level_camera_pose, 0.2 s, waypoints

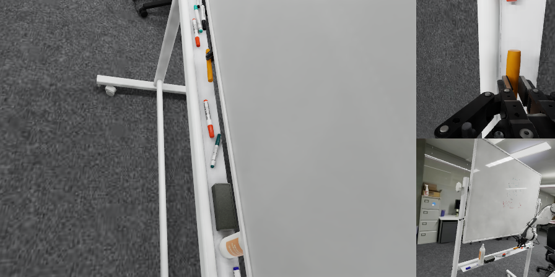R 216 630 675, -42 91 -3, 90 42 8, 16. Camera 708, 27 84 48, 95 -31 0
R554657419458591497590542508016

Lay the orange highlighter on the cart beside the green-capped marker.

R556655419459591497591542506000
